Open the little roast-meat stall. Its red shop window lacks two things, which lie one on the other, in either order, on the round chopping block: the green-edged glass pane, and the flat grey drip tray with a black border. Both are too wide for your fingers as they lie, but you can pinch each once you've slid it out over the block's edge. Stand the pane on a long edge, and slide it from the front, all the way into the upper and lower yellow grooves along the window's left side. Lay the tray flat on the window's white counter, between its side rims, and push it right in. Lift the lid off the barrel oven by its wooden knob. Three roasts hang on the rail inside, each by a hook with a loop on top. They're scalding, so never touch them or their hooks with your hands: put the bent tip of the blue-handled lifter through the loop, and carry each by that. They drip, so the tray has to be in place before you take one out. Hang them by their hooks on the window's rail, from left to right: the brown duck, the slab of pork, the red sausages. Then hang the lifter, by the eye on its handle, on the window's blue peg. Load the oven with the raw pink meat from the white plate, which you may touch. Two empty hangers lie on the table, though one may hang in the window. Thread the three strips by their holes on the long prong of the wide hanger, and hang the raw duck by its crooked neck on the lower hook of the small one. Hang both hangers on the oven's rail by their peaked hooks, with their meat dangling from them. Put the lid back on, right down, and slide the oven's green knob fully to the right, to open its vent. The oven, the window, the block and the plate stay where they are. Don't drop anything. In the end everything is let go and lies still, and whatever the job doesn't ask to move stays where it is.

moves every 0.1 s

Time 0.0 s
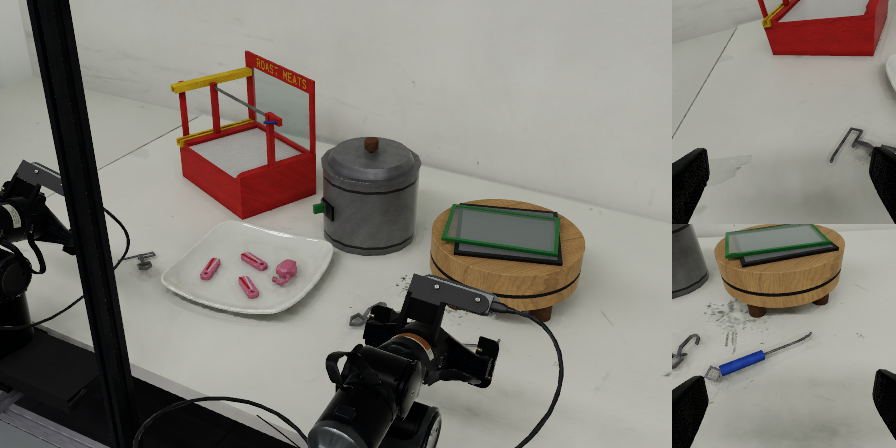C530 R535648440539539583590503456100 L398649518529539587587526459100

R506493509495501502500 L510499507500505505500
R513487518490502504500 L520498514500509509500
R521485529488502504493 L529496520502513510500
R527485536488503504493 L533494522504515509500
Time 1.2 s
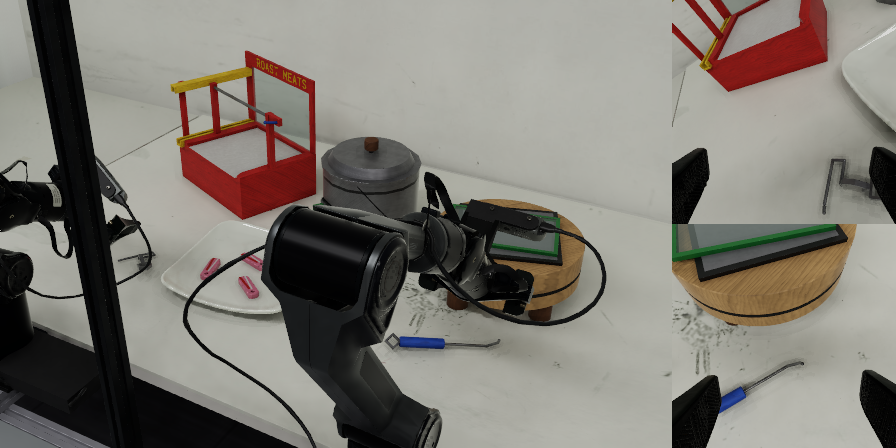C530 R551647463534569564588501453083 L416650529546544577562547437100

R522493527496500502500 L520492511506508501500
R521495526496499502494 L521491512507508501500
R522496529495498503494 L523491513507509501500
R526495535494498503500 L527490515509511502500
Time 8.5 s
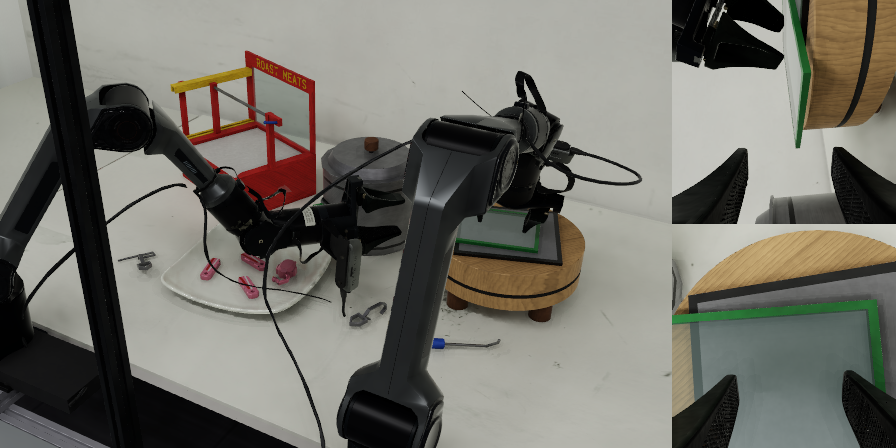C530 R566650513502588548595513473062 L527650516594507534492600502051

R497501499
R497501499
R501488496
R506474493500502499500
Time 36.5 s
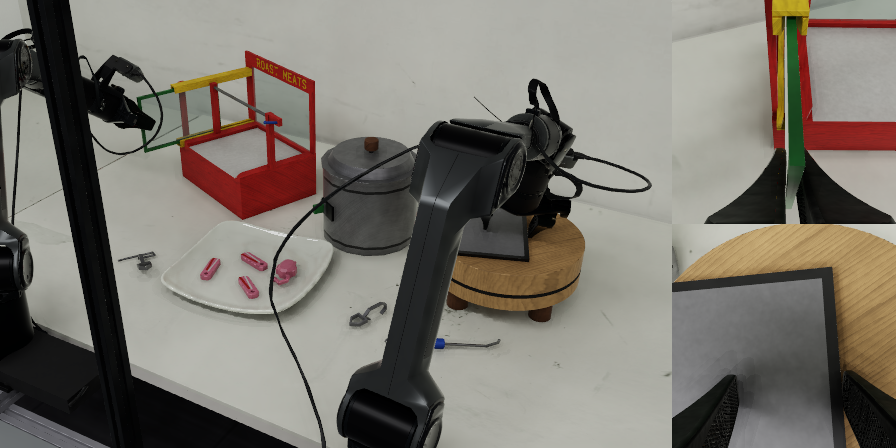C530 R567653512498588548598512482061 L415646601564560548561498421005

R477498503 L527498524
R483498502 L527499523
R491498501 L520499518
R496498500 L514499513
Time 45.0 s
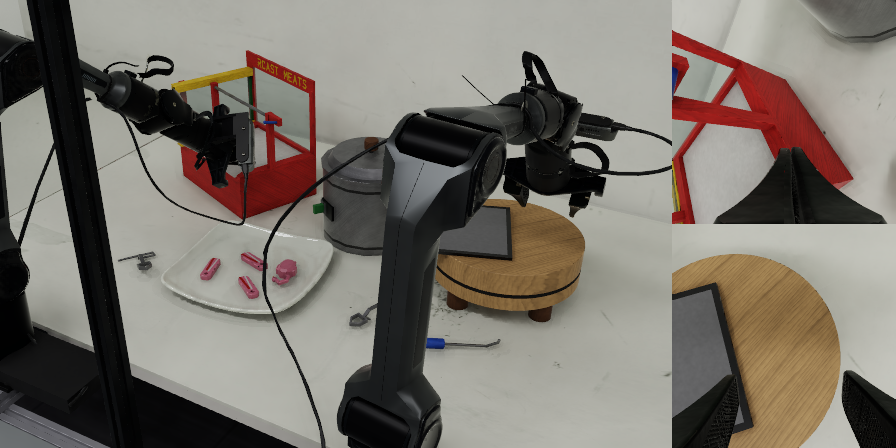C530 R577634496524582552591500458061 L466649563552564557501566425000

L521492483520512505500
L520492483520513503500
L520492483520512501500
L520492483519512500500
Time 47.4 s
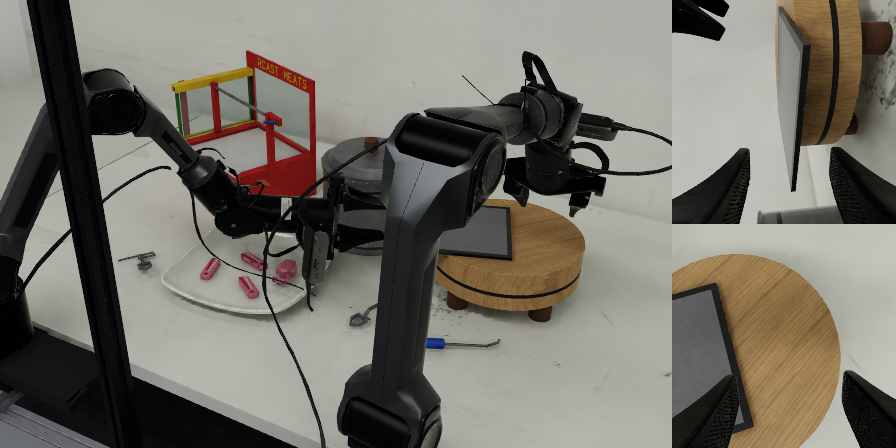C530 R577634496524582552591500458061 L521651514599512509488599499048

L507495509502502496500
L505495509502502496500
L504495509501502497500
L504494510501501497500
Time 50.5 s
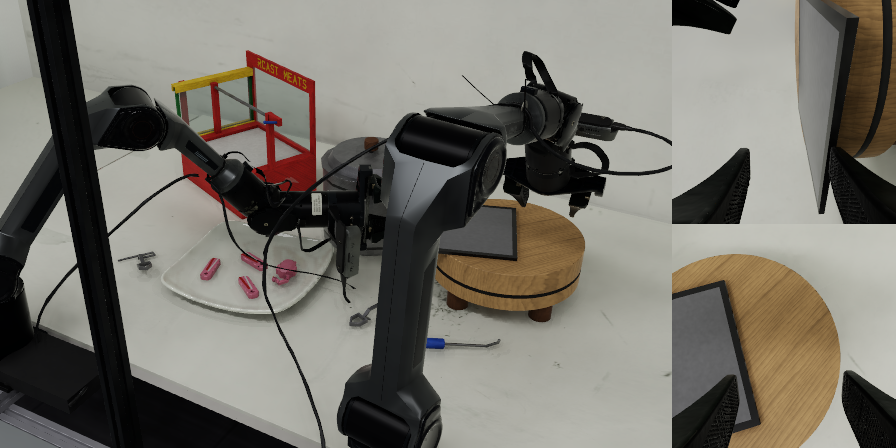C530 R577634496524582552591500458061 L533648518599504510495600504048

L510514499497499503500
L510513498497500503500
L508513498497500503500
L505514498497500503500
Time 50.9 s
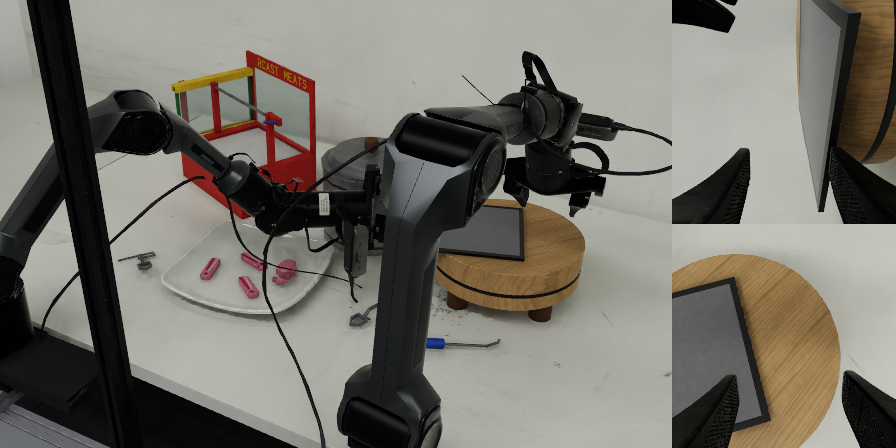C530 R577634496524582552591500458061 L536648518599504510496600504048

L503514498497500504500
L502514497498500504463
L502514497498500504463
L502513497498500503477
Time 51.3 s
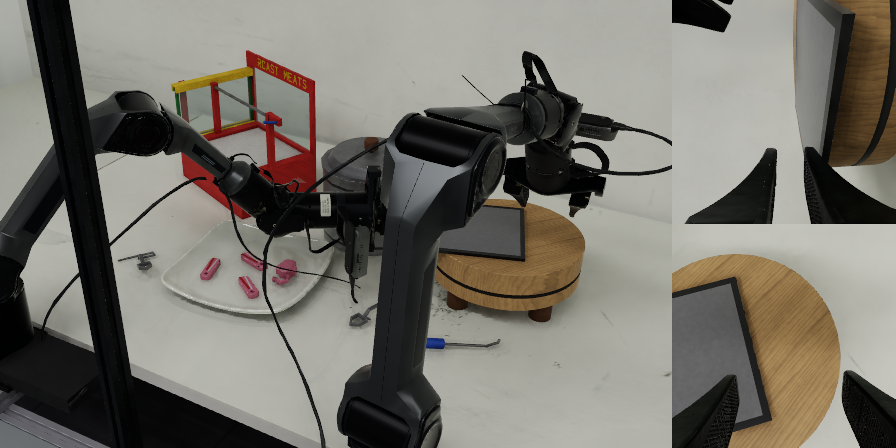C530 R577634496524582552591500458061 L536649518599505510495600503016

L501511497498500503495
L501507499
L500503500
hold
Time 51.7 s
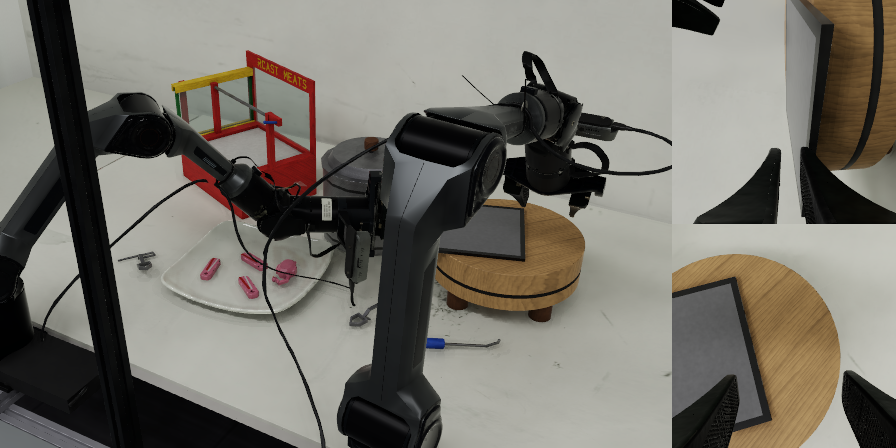C530 R577634496524582552591500458061 L536651517599507510492600501011

L500501500500500500489
L500501500500500500489
hold
hold
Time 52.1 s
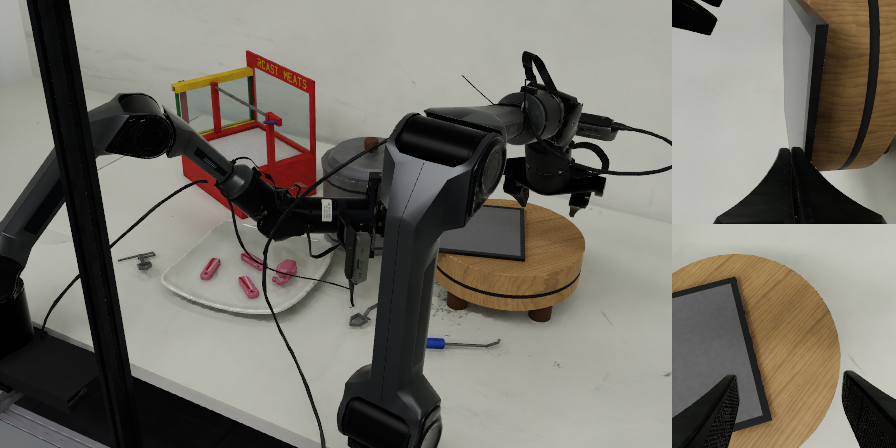C530 R577634496524582552591500458061 L536652517599508510492600501000

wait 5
R495505508499496502500 L496499501
R491511516498492504500 L491498502
R488516522497490506500 L488498501
R486521523495488508500 L487496500
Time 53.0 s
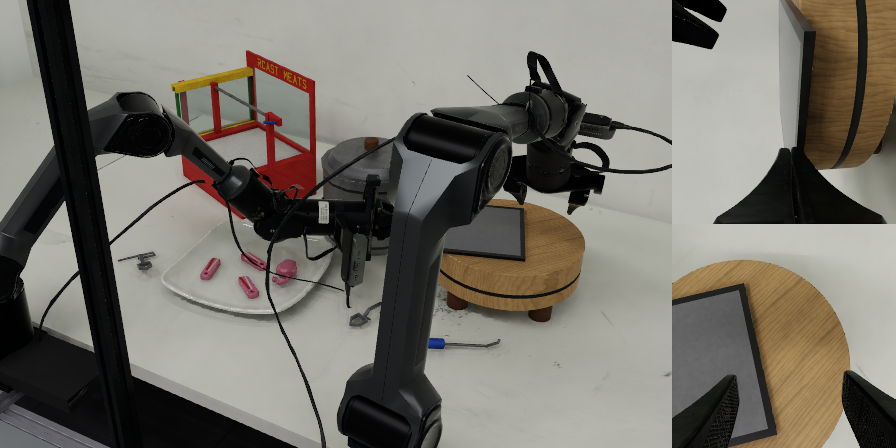C530 R577636501519583553593502462061 L535653517599509509491600500000

R482523526494486509500 L486495500501500499525
R481523526494486509500 L485493501502501498525
R481522524495487508500 L486491502502501497517
R483519519495489507500 L488490502501502497500
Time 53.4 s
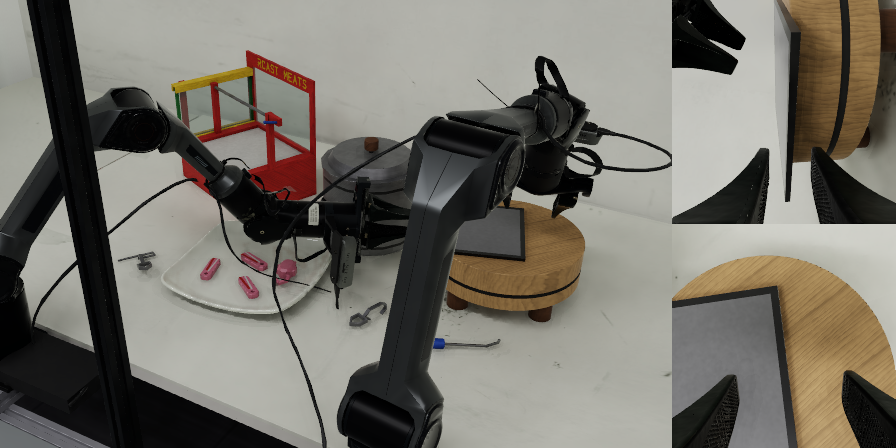C530 R574641508508586551596508472061 L531654516599510509490600500025

R486518513496491505500 L489491500501502498525
R488518508497494504500 L490491500501502498525
R490517505498495503500 L491492499501502498513
R491515504498496503500 L492492500
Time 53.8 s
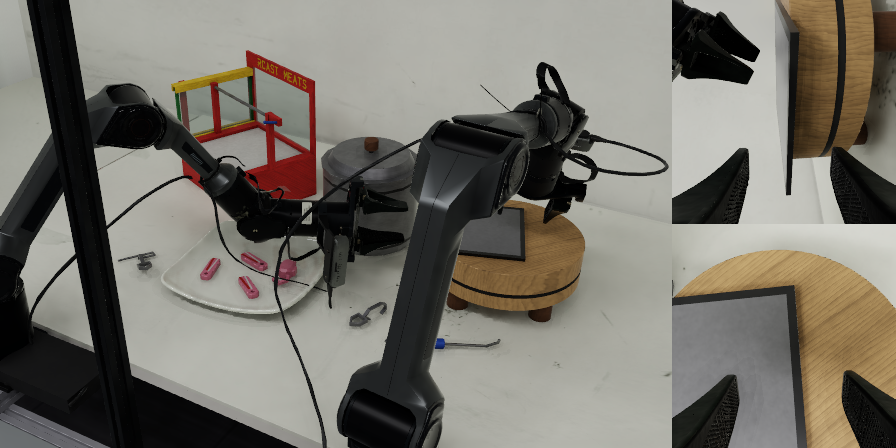C530 R573645511502587549597510478061 L529653516599509507491600500050

R491515504499497502500 L492492500
R492515504499497502500 L492491500
R492516504499497502500 L492491500
R492516503498497502500 L493492500
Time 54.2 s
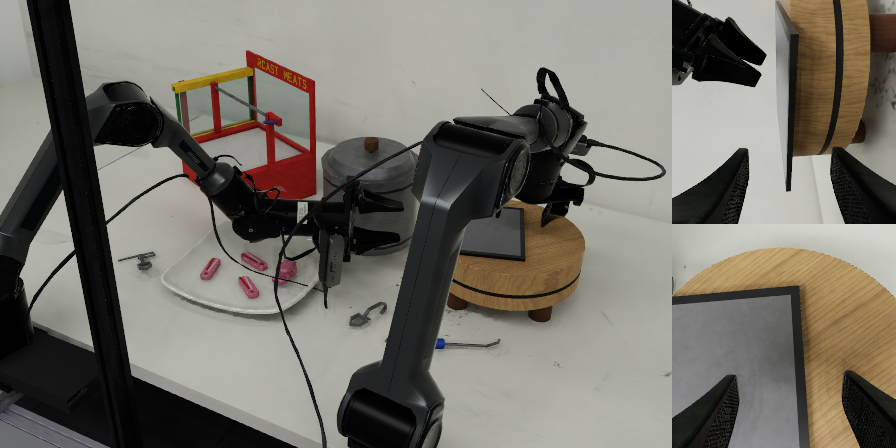C530 R572648512501587550597511480061 L527653516599509507491600500050

R492514502498498502500 L494492501
R492511501498498502500 L496492501
R493509501499498502500 L496492501
R493509500499498502500 L497492501
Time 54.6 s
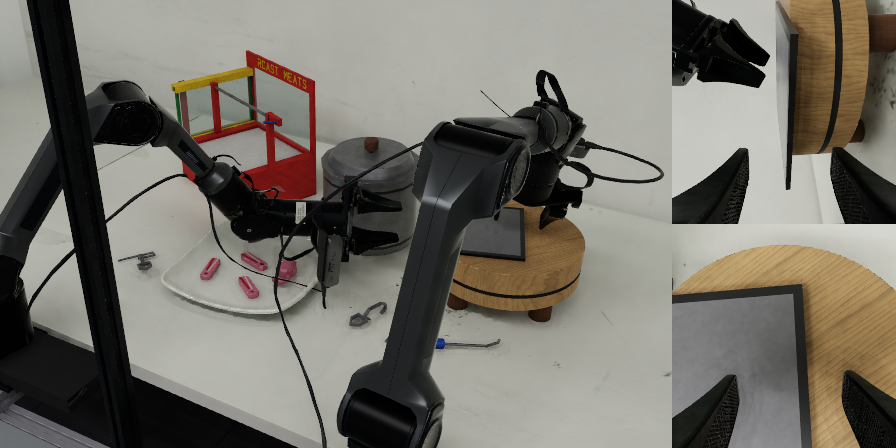C530 R572649512500587549597511480061 L527653516599509507491600500050

R493509500498498502500 L497492501
R494509500 L498493501
R495507500 L498496500
R496505500
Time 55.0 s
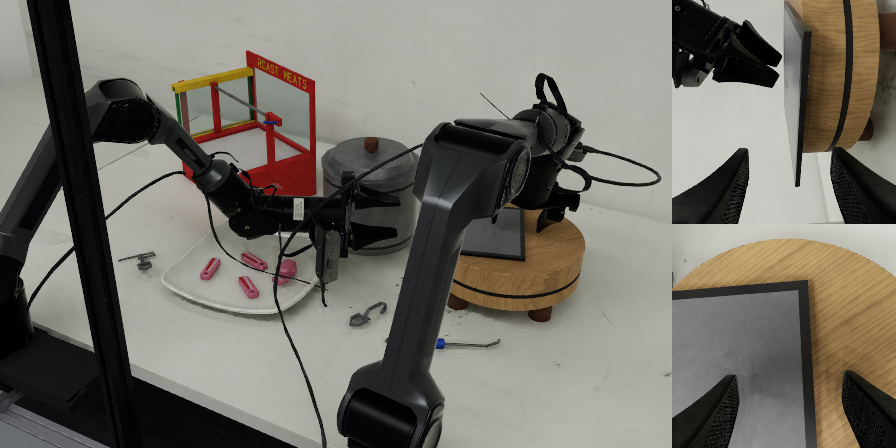C530 R571650513499587549597512481061 L526651516600507507493600501050

R497502499
R498502499
R498501499
R498501499
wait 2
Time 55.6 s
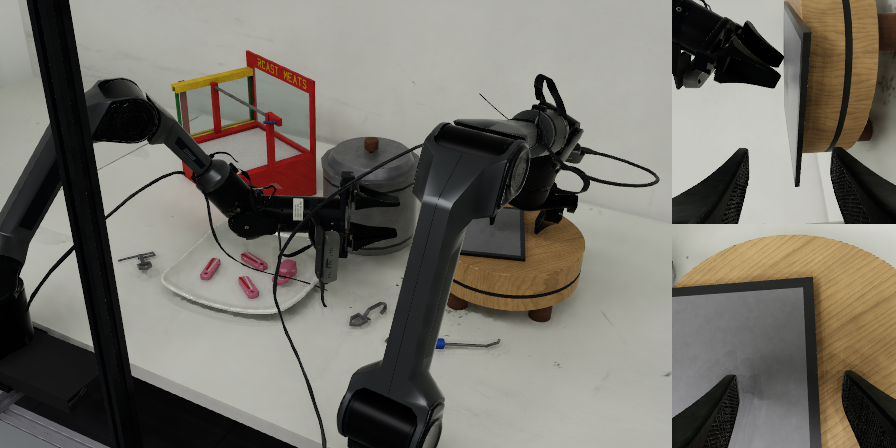C530 R570651513498588548597512481061 L526651516600507507492600501050

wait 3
R499502499
R497504498
R496503499
R496500501502501499500
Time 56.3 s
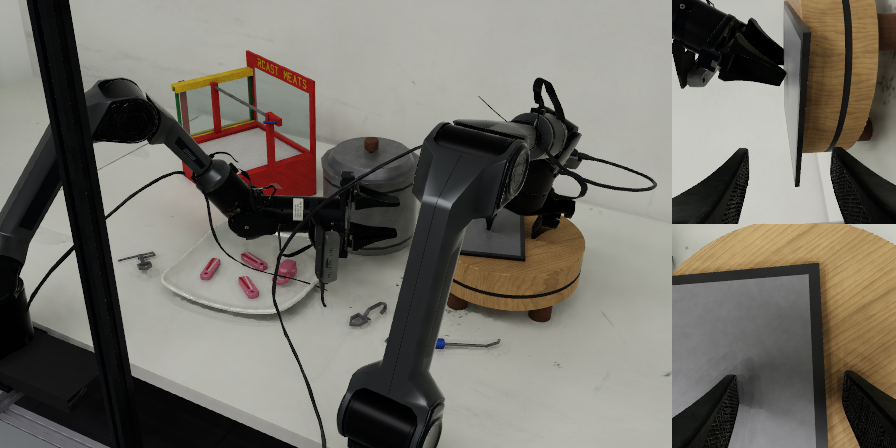C530 R569653511497588547597513481061 L526651516600507507492600501050

R488499504
R479499506
R480498506
R485499505
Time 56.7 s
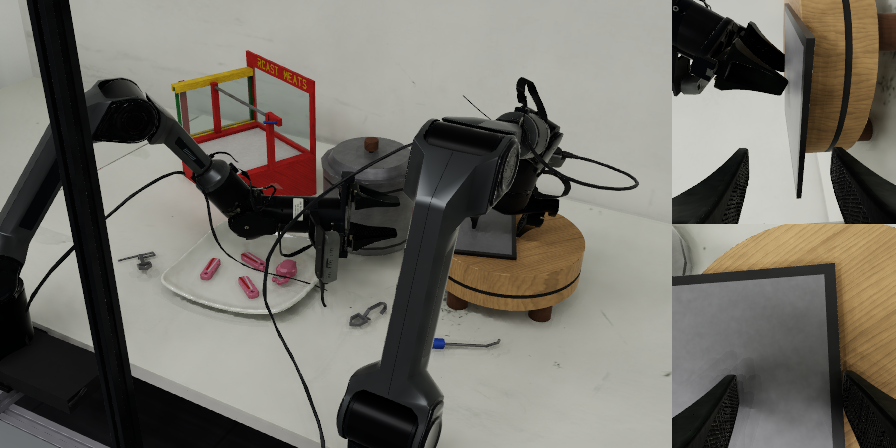C530 R563653513497588548598513482061 L526651516600507507492600501050

R494498503
R499498501
hold
hold
R504487499
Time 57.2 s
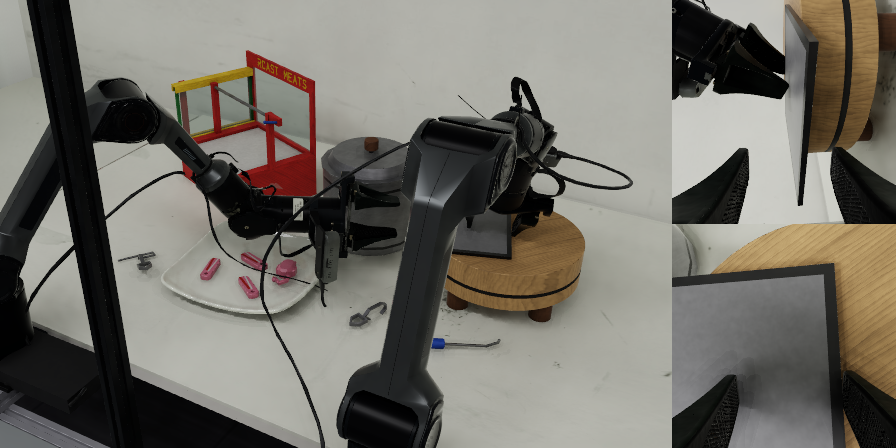C530 R562653513497588548597513482061 L526651516600507507492600501050

R508475497
R515467489502505497500
R522462483504509494500
R530465476505513491500
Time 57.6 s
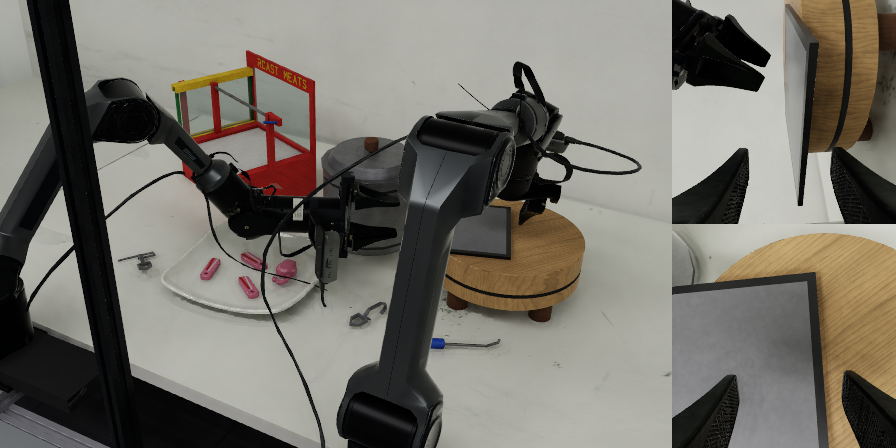C530 R563646511500587548597512479061 L526651516600507507492600501050

R530473473505514492500
R528480476505512492500
R521486485504509494500
R518487489504507495500
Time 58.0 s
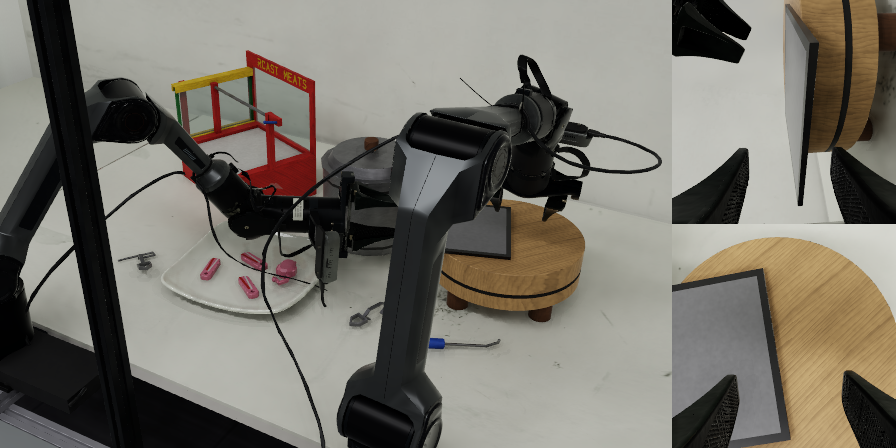C530 R570640503512586550595506468061 L526651516600507507492600501050

R518487489503507495500
R518487489503507495500
R517487490503507495500
R515488491503506495500
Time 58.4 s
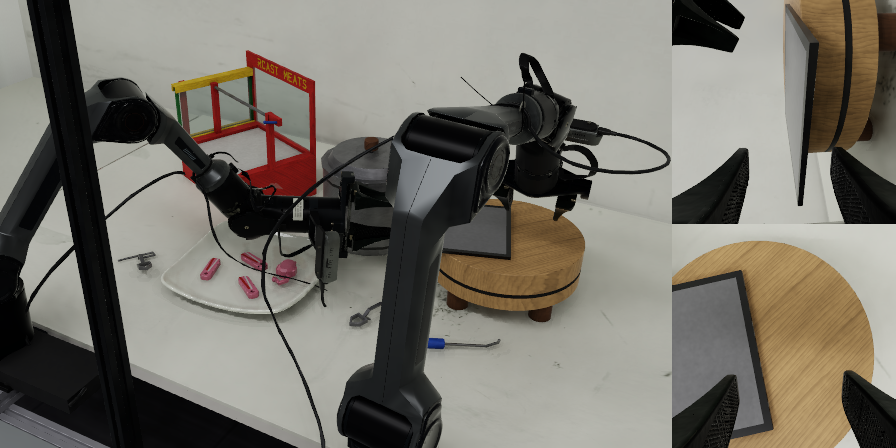C530 R573637499517585550593503463061 L526651516600507507492600501050

R513489492503505496500
R513490493503505496500
R513490493503504496500
R513490494503504496500
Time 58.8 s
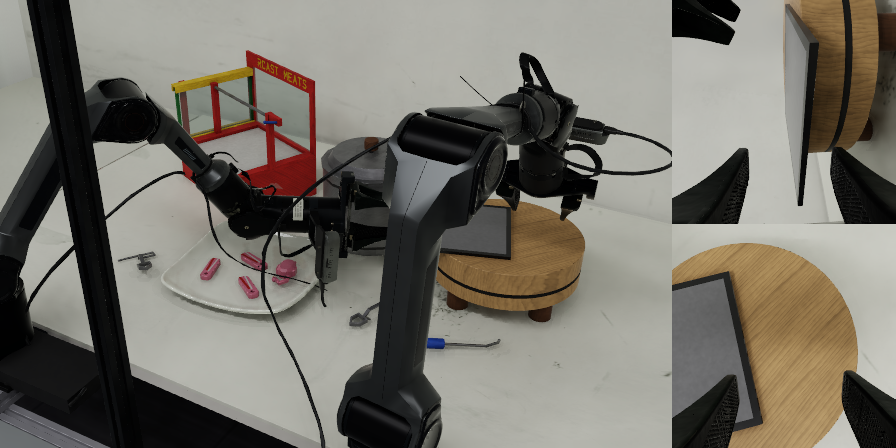C530 R575636497521584551592502460061 L526651516600507507492600501050

R511491496503504497500
R509492497503503497500
R508493499503502497500
R508493499502502497500
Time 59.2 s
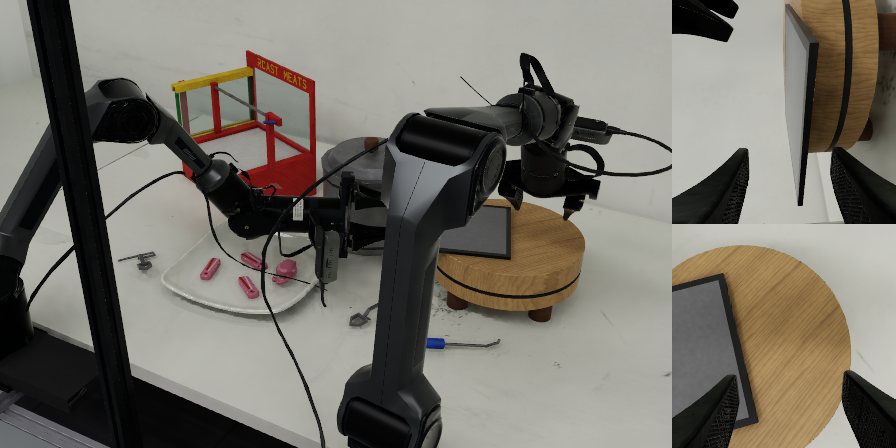C530 R576636497522583551591501459061 L526651516600507506492600501050

R508493499502502498500
R507493499502502498500
R506493500502501498500
R504495501
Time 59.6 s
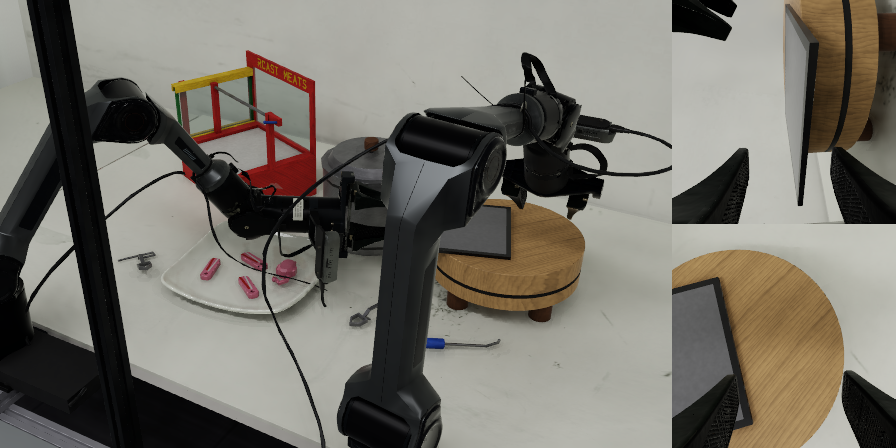C530 R577635496523582551591501458061 L526651516600507506492600501050

R503497501
R502497501
R501498501
R500498501
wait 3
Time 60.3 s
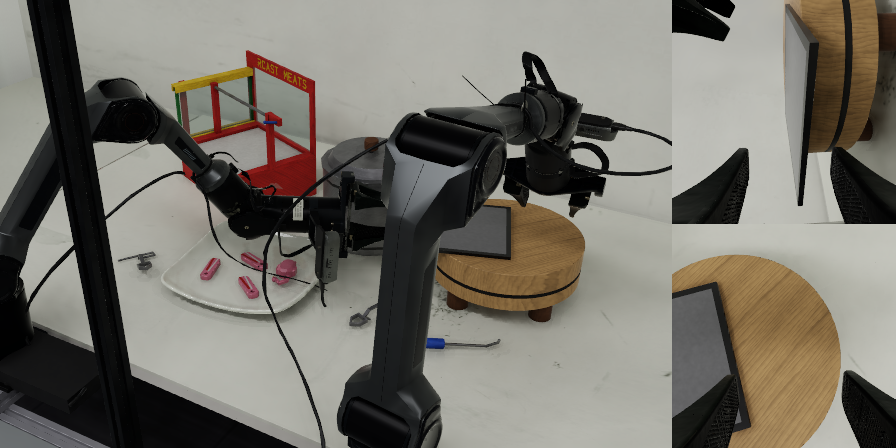C530 R578634496524582552591500457061 L526651516600507506492600501050

hold
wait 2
L508502501500500500518
L515503502501500501518
L514503503501500501509
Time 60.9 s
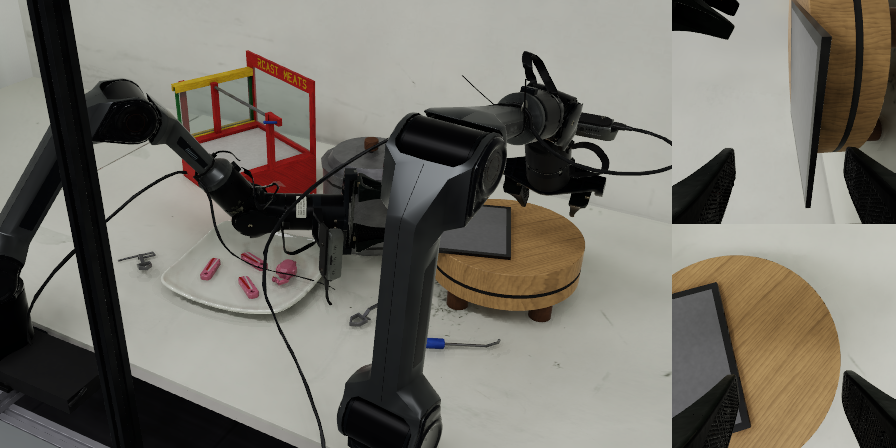C530 R578634496524582552591500457061 L528649517600506507494600502067

L515507503
L516509500
L516509499
L515508498498500502500
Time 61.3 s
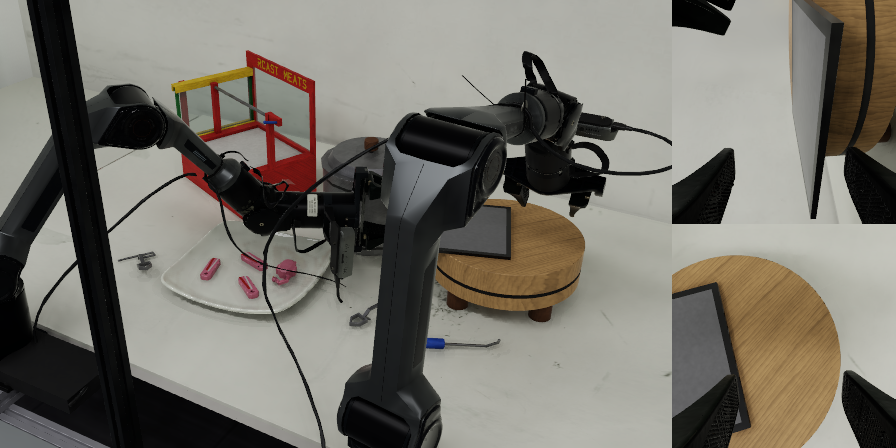C530 R578634496524582552591500457061 L532649518600506507494600503067

L511508498
L511508498
L511508499
L512508499
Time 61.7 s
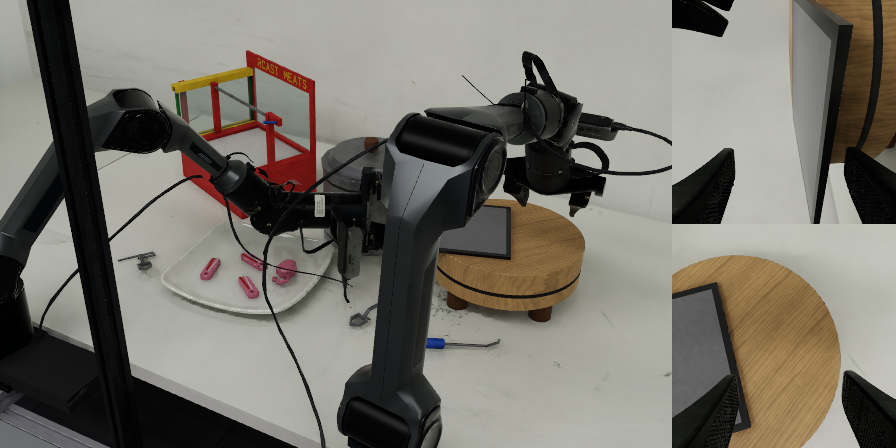C530 R578634496524582552591500457061 L534650518600506507494600503067

L511508499
L508507499
L505508499
L504508499
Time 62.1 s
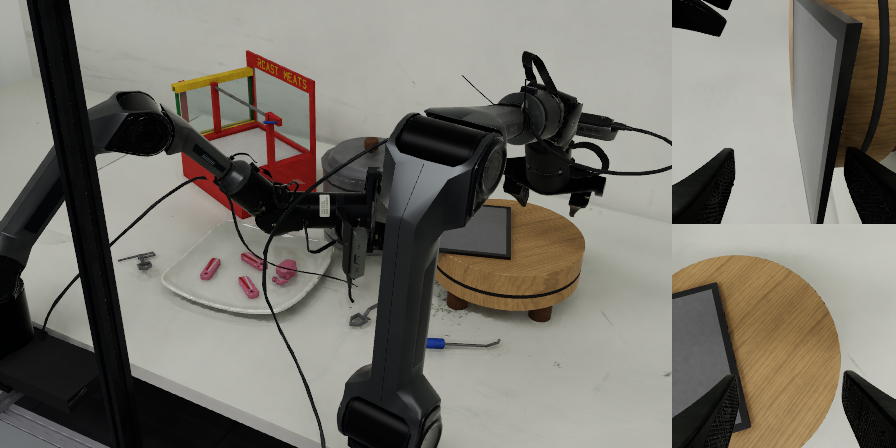C530 R578634496524582552591500457061 L536650518600506507494600503067

L504508498
L504507498
L503507498
L502506499
L501504500
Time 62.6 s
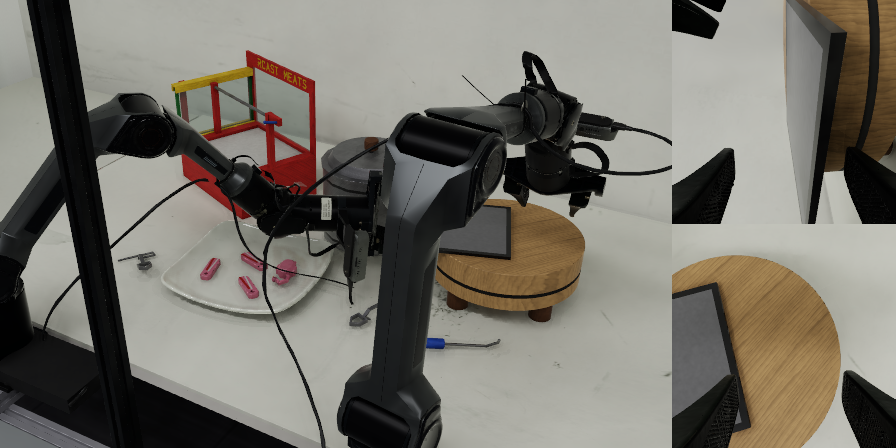C530 R578634496524582552591500457061 L536651518599508507492600502067

hold
hold
hold
hold
L500499500500500500460
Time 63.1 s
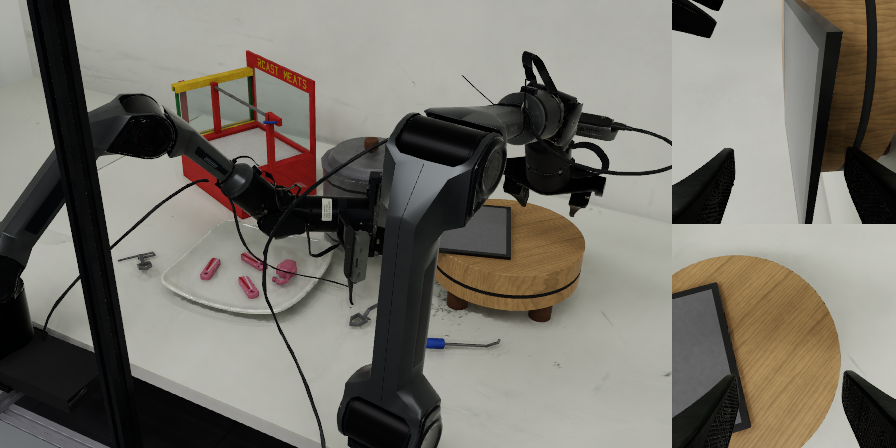C530 R578634496524582552591500457061 L537652518599508507492600502060

L500499500500500500460
L500500500500500500460
L500499500500500500478
L500499500500500500490
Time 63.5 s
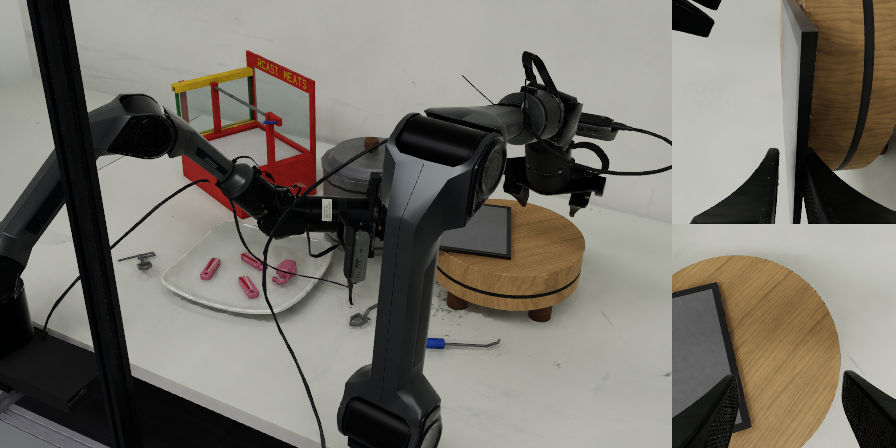C530 R578634496524582552591500457061 L537652518599509507491600502012

hold
hold
L500498500
hold
L500498500500500499489
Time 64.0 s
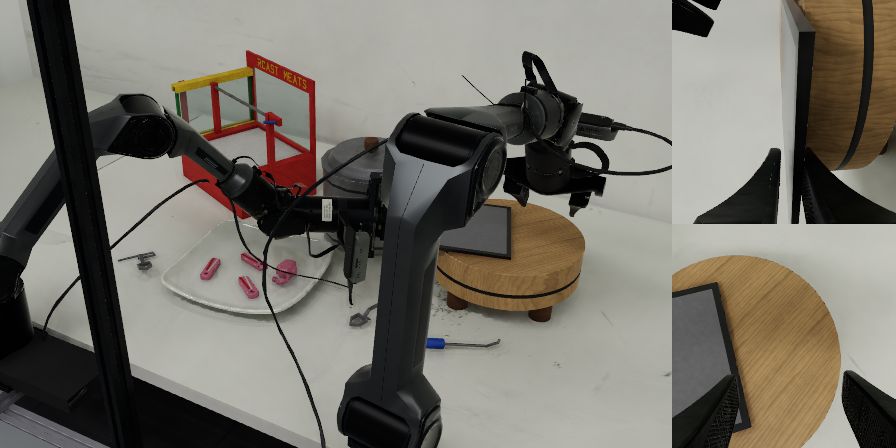C530 R578634496524582552591500457061 L537652518599508507491600501008

L500498500500500499489
hold
hold
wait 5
L496484501
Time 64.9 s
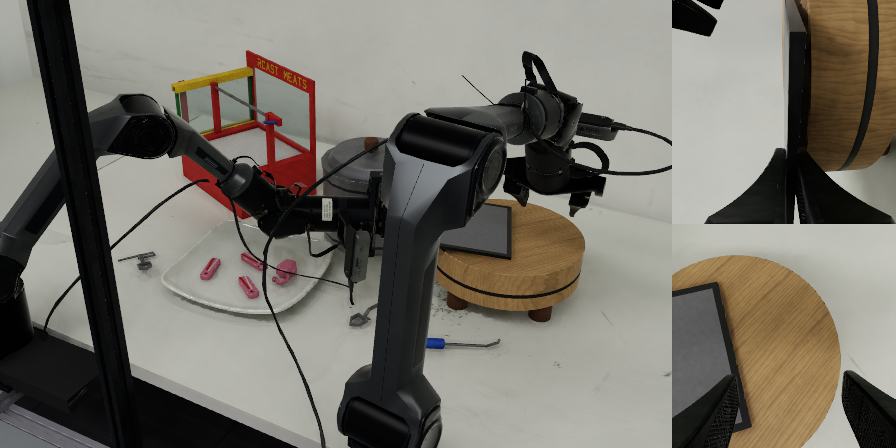C530 R578634496524582552591500457061 L537652518599508507492600501005

L493468502
L480456506501498500496
L469447509500497499496
L458445514499495499496
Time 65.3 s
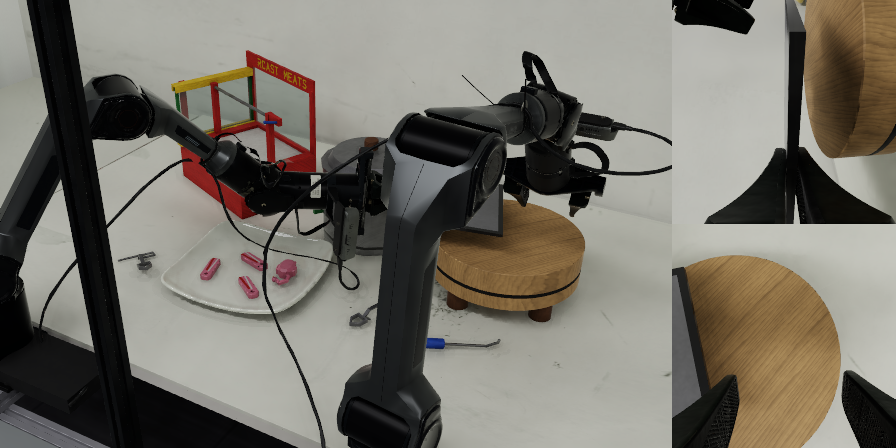C530 R578634496524582552591500457061 L532642518599508508491600503005

L452447517499494500496
L449449518499493501496
L448450517499493501496
L448451517498493501496
